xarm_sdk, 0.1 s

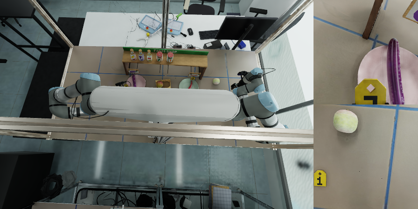R 354 -744 226, -5 3 -100, 10 -99 -4, 88. L 370 389 117, 59 -2 -81, 27 -94 22, 43. Camera -233 23 1540, 29 2 -96, 4 -100 -1
right.set_servo_cartesian([353.9, -744.5, 225.8, -177.8, 2.6, 5.8])
right.set_gripper_position(850)
left.set_servo_cartesian([369.6, 389.1, 117.1, 164.8, -32.9, 24.3])
left.set_gripper_position(418)

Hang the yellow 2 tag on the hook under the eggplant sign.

left.set_servo_cartesian([414.5, 366.2, 106.8, 164.8, -45.5, 18.2])
left.set_gripper_position(321)
